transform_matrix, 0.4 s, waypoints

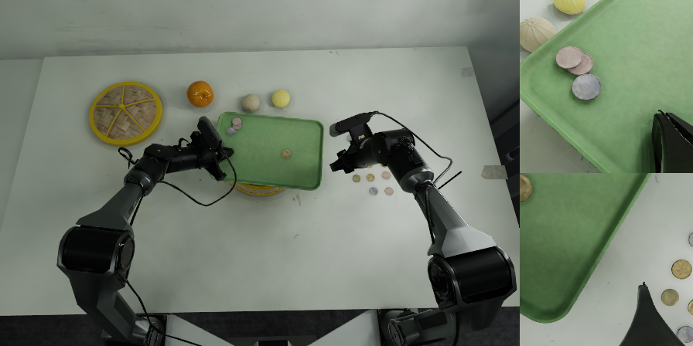R 393 -201 114, 28 13 -95, 40 -92 -1, 35. L 433 104 81, 38 -65 -66, -86 -51 0, 0. Camera 55 14 912, 36 1 -93, -2 -100 -2
right matrix: 0.873 0.400 0.279 0.393 0.378 -0.916 0.132 -0.201 0.309 -0.010 -0.951 0.114; gripper: 0.035
left matrix: 0.339 -0.860 0.381 0.433 -0.566 -0.510 -0.648 0.104 0.751 0.004 -0.660 0.081; gripper: 0.000

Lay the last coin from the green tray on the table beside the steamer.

right matrix: 0.880 0.383 0.281 0.419 0.362 -0.924 0.123 -0.065 0.307 -0.007 -0.952 0.134
left matrix: 0.338 -0.861 0.379 0.433 -0.566 -0.508 -0.649 0.104 0.752 0.005 -0.660 0.081
